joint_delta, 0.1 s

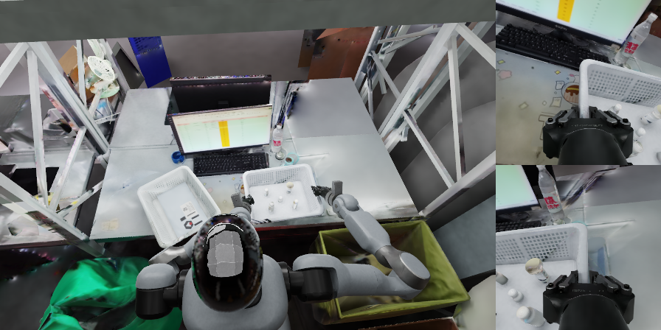R joints -65 19 6 94 80 -23 3, 536 -433 96, 72 16 -68, 7 -98 -17, 22. L joints 44 -75 28 -103 -78 13 -72, 508 -69 97, 72 -16 -68, 7 -95 31, 20. Camera -136 -29 1316, 57 -4 -82, -7 -100 0

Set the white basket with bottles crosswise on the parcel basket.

R498489507513513495508478 L494495497490493508484480
